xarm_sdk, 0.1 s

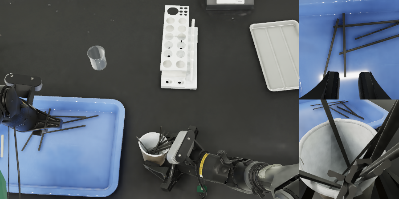R 311 22 44, 37 83 -41, 91 -41 -2, 54. L 352 310 92, 23 1 -97, -12 -99 -4, 20. Camera 5 -3 862, 48 5 -87, 4 -100 -4
right.set_servo_cartesian([311.4, 22.4, 44.0, -177.6, -66.1, 63.3])
right.set_gripper_position(477)
left.set_servo_cartesian([352.0, 309.8, 92.2, -177.5, -13.1, -7.4])
left.set_gripper_position(172)

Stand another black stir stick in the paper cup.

right.set_servo_cartesian([311.4, 22.3, 43.9, -177.6, -66.0, 63.3])
right.set_gripper_position(470)
left.set_servo_cartesian([334.6, 317.6, 78.5, -178.9, -4.8, -6.1])
left.set_gripper_position(179)
